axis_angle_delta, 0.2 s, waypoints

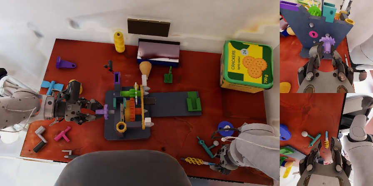R 213 -303 53, -10 10 -99, -98 17 12, 31. L 377 118 133, 0 -96 -27, -98 -4 17, 21. Camera 167 -24 852, 37 0 -93, 0 -100 0

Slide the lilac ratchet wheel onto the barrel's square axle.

right position: 0.0 0.0 0.0; gripper: 3.2
left position: 0.0 -1.1 0.0; rotation: -0.73 0.53 -0.42 0.3; gripper: 0.0
